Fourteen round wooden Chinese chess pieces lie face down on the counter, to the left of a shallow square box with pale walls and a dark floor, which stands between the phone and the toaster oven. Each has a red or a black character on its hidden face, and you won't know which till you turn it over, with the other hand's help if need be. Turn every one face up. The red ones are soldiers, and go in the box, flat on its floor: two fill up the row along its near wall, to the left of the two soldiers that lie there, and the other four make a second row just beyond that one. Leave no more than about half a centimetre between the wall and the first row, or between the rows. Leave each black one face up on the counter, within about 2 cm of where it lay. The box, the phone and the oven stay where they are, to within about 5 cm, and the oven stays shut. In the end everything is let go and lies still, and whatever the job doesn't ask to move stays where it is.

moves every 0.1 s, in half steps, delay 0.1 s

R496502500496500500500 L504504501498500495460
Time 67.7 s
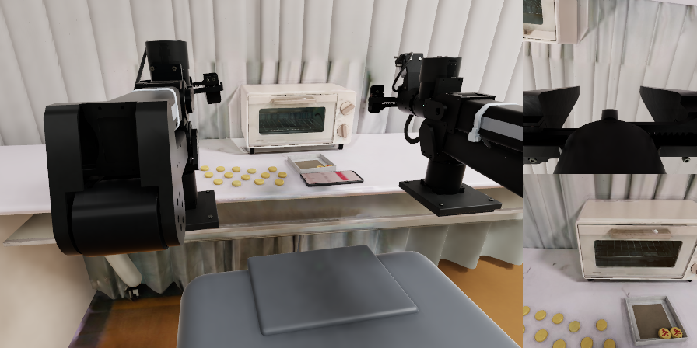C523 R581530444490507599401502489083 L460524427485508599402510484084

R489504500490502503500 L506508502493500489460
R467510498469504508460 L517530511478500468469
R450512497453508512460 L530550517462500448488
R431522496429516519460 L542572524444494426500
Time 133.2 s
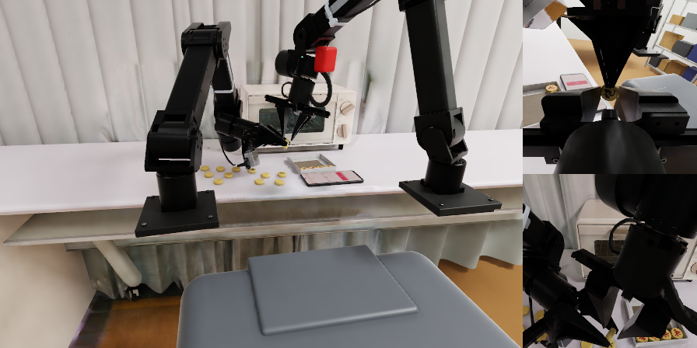C523 R519557440473595484410480538022 L520561440589517457462475411024

R564460513 L448534485512532554490
R587482513 L428542482519536575490
R598498513 L414552483529526594490
R598502513 L410560484538514604490
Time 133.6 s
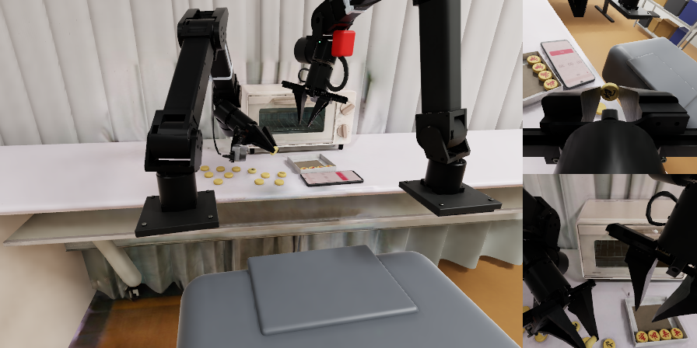C523 R532550443472595485410480539022 L511567437568549445456468416024

R566502507501496498500 L410562490551492604490
R535502502 L408562500563476602490
R511502498 L419558511567464584490
R507502498 L429552519566462569490
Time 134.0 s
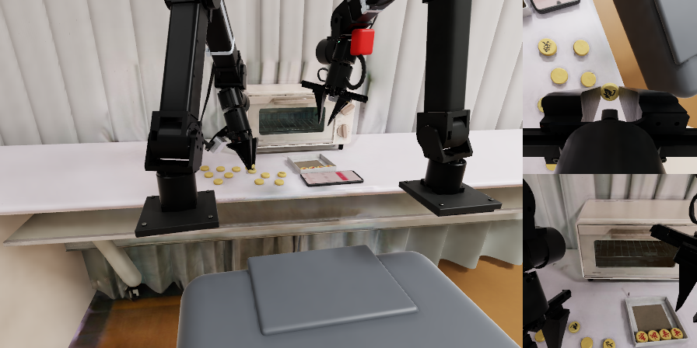C523 R543550445473595485410481539022 L494577431524592468479473406024

L454548526551470542507
L473546528534480523500
L488530526520490509500
L492518521512496507500
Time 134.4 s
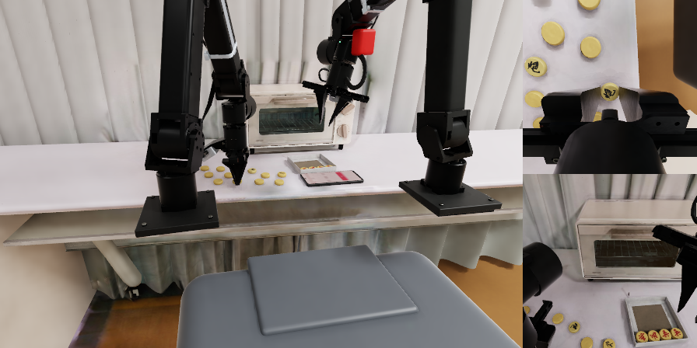C523 R543550445473595485410481538022 L486586432503600493498493400025

L496506518509500505500
L495502513507500505500
L493500512507500505500
L493500512507500505500
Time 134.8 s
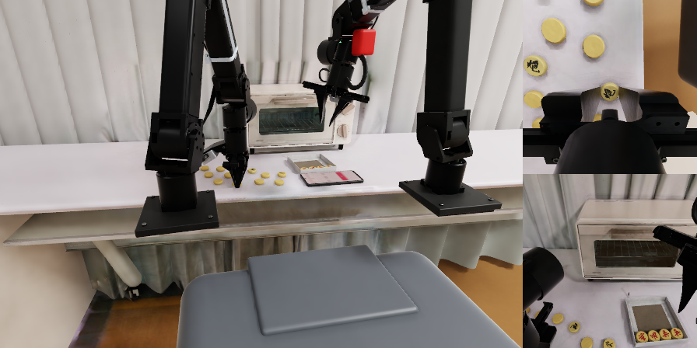C523 R544551444473595485410481538022 L486587432502600495499495400025

L493500512505500504500
L494500511505500504500
L494500511505500504500
L495498507
L498498506
L499500504
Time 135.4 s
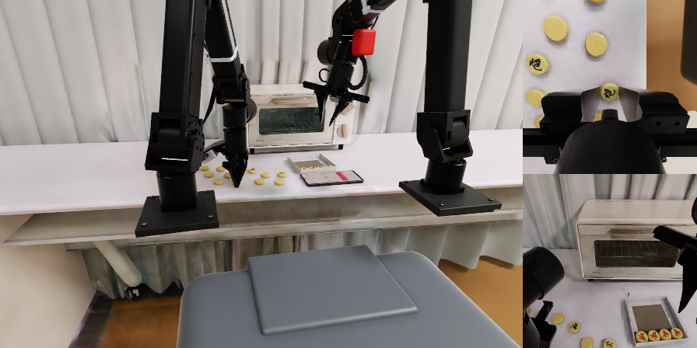C523 R544551444473595485410481538022 L485587433501600497499497400025

hold
hold
hold
L500498500500500500515
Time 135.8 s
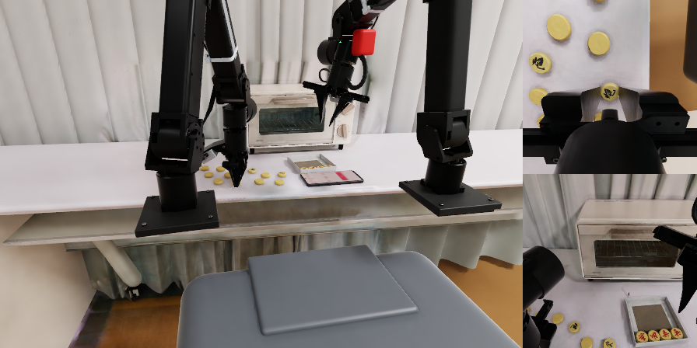C523 R544551444473595485410481538022 L485587434501600498499498400025

L500498500500500500515
L500500500500500500510
hold
hold
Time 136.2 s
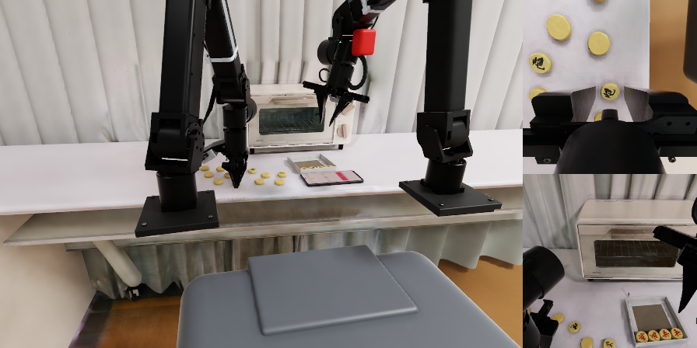C523 R544551444473595485410481538022 L485587434501600498499498400039

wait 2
L500492500
L500486500
L506472500
L511460498499500497500
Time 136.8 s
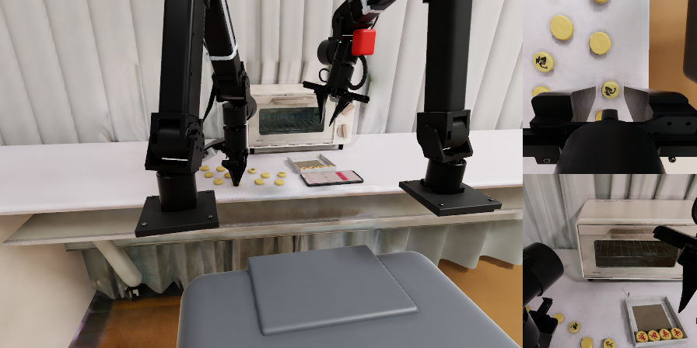C523 R544551444473595485410481538022 L485585434501600498499498400039

L547466500498500493500
L583480501498500489500
L617496501496500482500
L629504503497498480500
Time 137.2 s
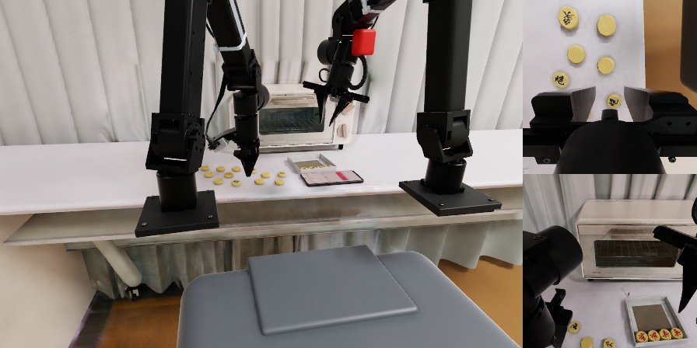C523 R544551444473595485410481538022 L496579435505600499498499400039

L599516503497496484500
L568524502498496489500
L530520500498496495500
L515508501
